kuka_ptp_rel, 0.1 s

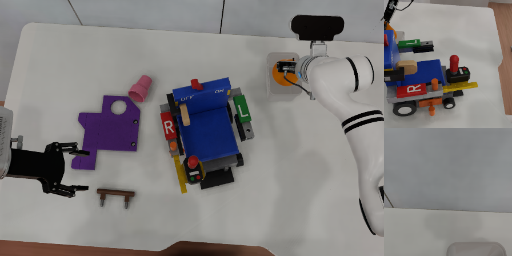R joints 60 107 -87 -37 -155 -58 194, 574 -215 112, 50 0 -87, 1 -100 0, 38. L joints -18 -82 71 81 87 108 -104, 285 231 240, 5 -68 -73, -100 -7 0, 61. Camera 160 18 920, 30 1 -95, 2 -100 0

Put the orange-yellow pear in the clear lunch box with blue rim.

R: PTP_REL {A1 -0.03, A2 -0.07, A3 0.01, A4 -0.29, A5 -0.03, A6 -0.15, A7 0.04}
R: GRIP(32.7)
